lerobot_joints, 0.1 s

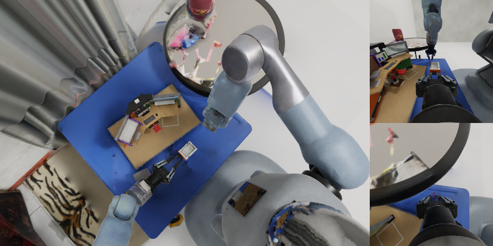R joints 41 80 -135 106 -103 33 -3, 321 -242 15, 4 -26 -96, -99 -14 0, 22. L joints -16 -34 97 -98 -49 -21 26, 312 37 120, -5 -87 -49, -100 5 0, 21. Camera 267 52 1304, 10 -11 -99, -73 -69 0
{"right_j1.pos": 40.8, "right_j2.pos": 80.4, "right_j3.pos": -134.8, "right_j4.pos": 106.4, "right_j5.pos": -102.7, "right_j6.pos": 32.7, "right_j7.pos": -2.6, "right_grip.pos": 21, "left_j1.pos": -15.5, "left_j2.pos": -34.3, "left_j3.pos": 97.2, "left_j4.pos": -98.3, "left_j5.pos": -48.7, "left_j6.pos": -21.2, "left_j7.pos": 25.6, "left_grip.pos": 21}

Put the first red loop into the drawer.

{"right_j1.pos": 39.8, "right_j2.pos": 79.5, "right_j3.pos": -134.3, "right_j4.pos": 105.6, "right_j5.pos": -103.9, "right_j6.pos": 33.3, "right_j7.pos": -2.3, "right_grip.pos": 21, "left_j1.pos": -15.5, "left_j2.pos": -34.3, "left_j3.pos": 97.2, "left_j4.pos": -98.3, "left_j5.pos": -48.7, "left_j6.pos": -21.2, "left_j7.pos": 25.6, "left_grip.pos": 0}
